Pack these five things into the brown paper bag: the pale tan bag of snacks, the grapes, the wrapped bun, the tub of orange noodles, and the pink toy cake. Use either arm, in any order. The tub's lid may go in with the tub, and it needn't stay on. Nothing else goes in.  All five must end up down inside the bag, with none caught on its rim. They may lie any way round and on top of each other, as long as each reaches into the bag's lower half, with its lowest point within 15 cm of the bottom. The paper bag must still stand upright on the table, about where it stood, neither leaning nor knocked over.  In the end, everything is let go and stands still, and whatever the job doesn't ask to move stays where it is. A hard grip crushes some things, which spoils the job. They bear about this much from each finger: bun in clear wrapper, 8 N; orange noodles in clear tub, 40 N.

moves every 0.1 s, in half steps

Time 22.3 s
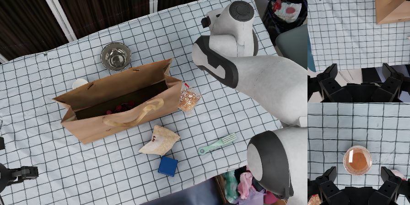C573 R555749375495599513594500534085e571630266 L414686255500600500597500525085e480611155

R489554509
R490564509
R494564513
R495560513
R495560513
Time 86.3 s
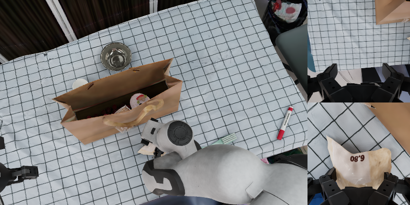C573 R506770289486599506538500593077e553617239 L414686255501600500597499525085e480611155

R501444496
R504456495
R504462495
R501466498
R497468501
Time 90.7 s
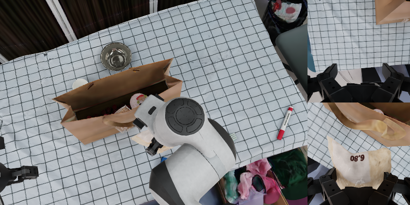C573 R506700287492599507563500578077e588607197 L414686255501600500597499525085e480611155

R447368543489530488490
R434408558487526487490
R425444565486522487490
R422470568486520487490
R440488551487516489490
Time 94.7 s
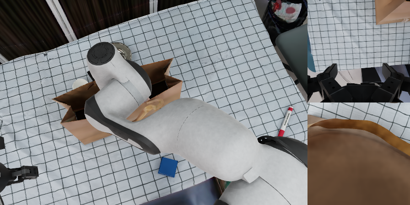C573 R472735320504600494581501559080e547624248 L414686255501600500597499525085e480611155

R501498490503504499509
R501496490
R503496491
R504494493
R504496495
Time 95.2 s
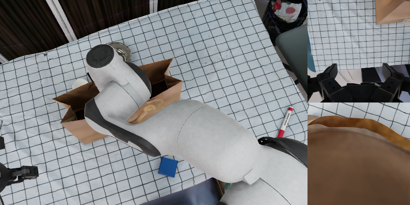C573 R472735319504600494582500558085e548623247 L414686255501600500597499525085e480611155

R503496497
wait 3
R501502503
R501502504
R499502504
hold
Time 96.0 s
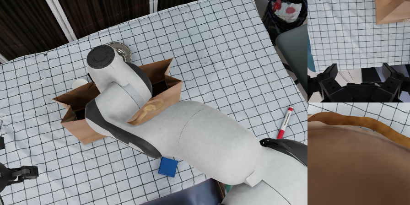C573 R472735319504600495582500557085e548622246 L414686255501600500597499525085e480611155

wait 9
R501458498
R502412494
R503370491
R508340482
R510372478
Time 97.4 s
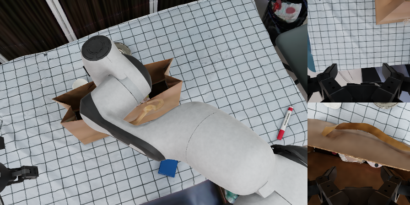C573 R472720320504600497582499557085e551620243 L414686255501600500597499525085e480611155

R508418477
R508466477492500497500
R507494479491500497500
R505504480491500497500
R503502484492500499500
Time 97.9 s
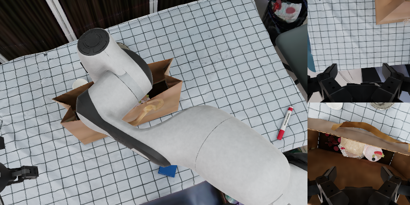C573 R473713319505600497582498558085e553617240 L414686255501600500597499525085e480611155

R500500487494500500500
R499496491
R499496496
R500496500
R499496502
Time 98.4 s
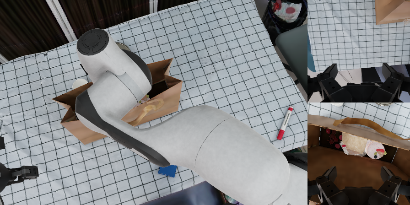C573 R473713317505600494582499557085e553617240 L414686255501600500597499525085e480611155

R501496504
R499496502
hold
hold
hold
hold
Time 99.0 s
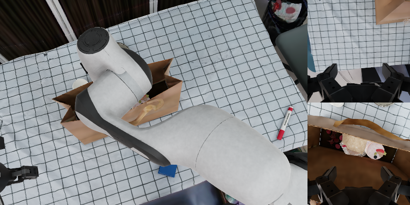C573 R473712317504600494582500557085e553617240 L414686255501600500597499525085e480611155

hold
R501454496
R503406492
R506364481507500504500
R512338470513500511500
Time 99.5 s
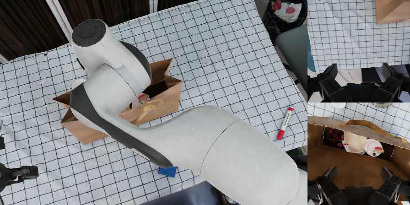C573 R472702317504600495582500558085e555615237 L414686255501600500597499525085e480611155

R522350448525500519500
R532374431536500525500
R534426438530502519500
R533474452521502512500
R527506471511504506500
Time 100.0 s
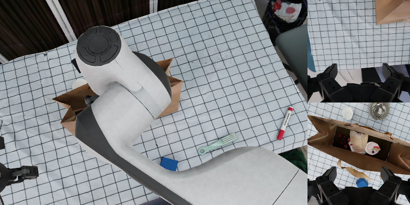C573 R475680308494599508580500560085e566608222 L414686255501600500597499525085e480611155

R516520491507506504500
R508522501505506504500
R505516504505506504500
R506510502505506504500
R504502499503504503500
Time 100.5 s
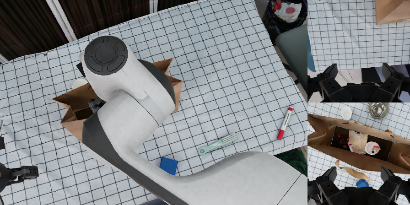C573 R476683308493599510581500558085e567608220 L414686255501600500597499525085e480611155

R505496498
R503492497
R501494498
hold
hold
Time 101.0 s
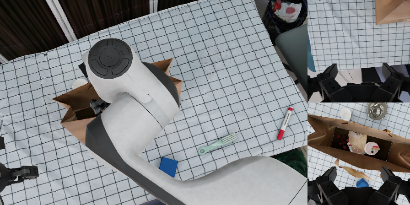C573 R477682308492599511582500557085e568607218 L414686255501600500597499525085e480611155

R496504501
R496504501
R496502501
R496502501
R496502501
R496502501
R497502503
R497502503
hold
R497498503
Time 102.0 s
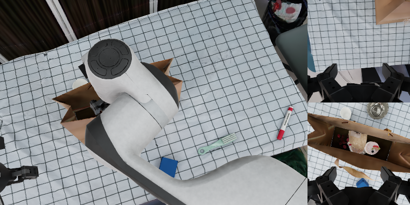C573 R476683308492599511582500558085e568607219 L414686255501600500597499525085e480611155

R497496503
R497496501
R497496501
R497496501
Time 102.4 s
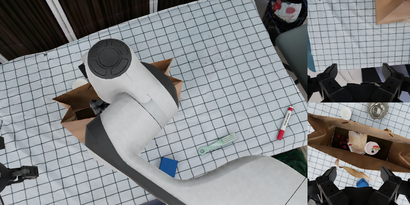C573 R476683308492599511582500558085e568607219 L414686255501600500597499525085e480611155

done
